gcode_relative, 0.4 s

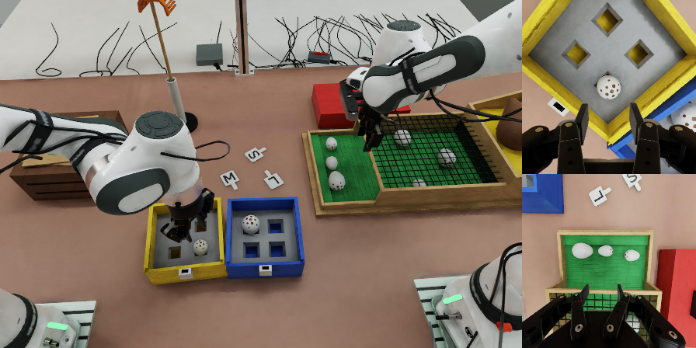R 451 -338 138, -3 1 -100, 100 -2 -3, 63. L 182 141 158, 0 0 -100, 74 -67 0, 45. Camera -195 7 869, 60 -4 -80, -7 -100 0

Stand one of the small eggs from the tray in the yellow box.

T1 G91 G1 X-0.2 Y-0.1 Z0.2 A0.1 B0.2 C0.1 S63.0
T2 G91 G1 X0.0 Y0.0 Z0.0 A0.0 B0.0 C0.0 S44.4
